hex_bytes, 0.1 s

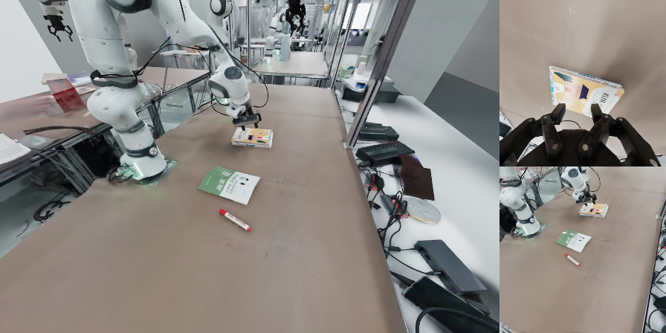R 3 470 919, 19 88 44, -97 23 -4, 55. Camera 580, 0 64 77, 100 0 0

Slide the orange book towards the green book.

7977DE8387F580C844255
